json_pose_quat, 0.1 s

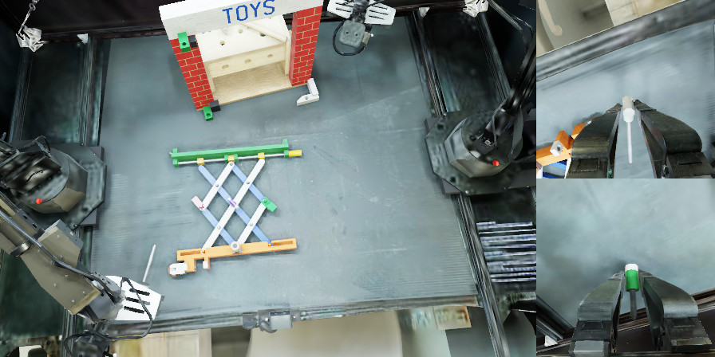R 329 -247 34, -3 -3 -100, 41 91 -4, 12. L -250 274 57, -1 2 -100, 29 96 1, 10. Camera -290 14 818, 32 -2 -95, -8 -100 -1
{"right": {"position": [0.329, -0.247, 0.034], "rotation": [0.010, -0.208, -0.978, 0.018], "gripper": 0.012}, "left": {"position": [-0.250, 0.274, 0.057], "rotation": [0.006, -0.147, -0.989, -0.008], "gripper": 0.010}}

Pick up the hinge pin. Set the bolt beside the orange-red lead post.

{"right": {"position": [0.324, -0.247, 0.042], "rotation": [0.065, -0.212, -0.975, -0.003], "gripper": 0.005}, "left": {"position": [-0.256, 0.243, 0.068], "rotation": [0.016, -0.197, -0.980, -0.004], "gripper": 0.000}}
